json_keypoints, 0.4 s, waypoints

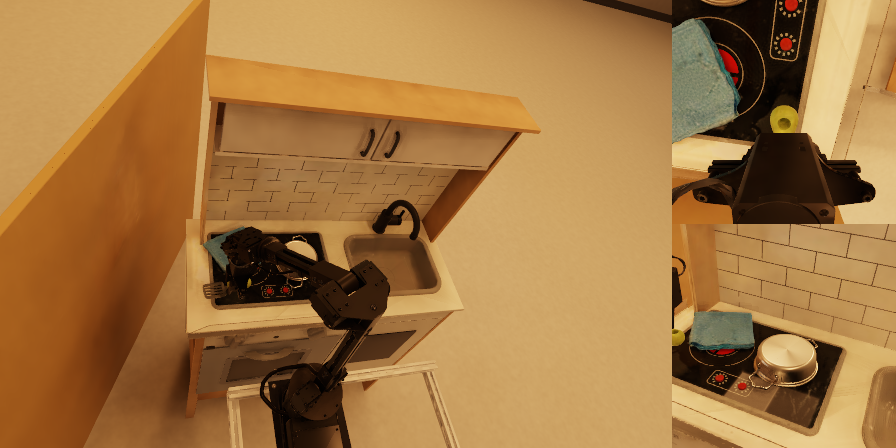R 231 127 62, 0 -1 -100, -98 -18 0, 17. Camera -206 244 843, 57 -35 -75, -20 -94 29
{"arm": {"points": [230.4, 127.8, 182.2, 249.0, 130.4, 62.2, 212.2, 123.8, 62.2]}}

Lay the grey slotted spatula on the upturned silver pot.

{"arm": {"points": [282.1, 29.4, 186.3, 293.7, 31.2, 66.5, 274.1, 27.2, 66.2]}}
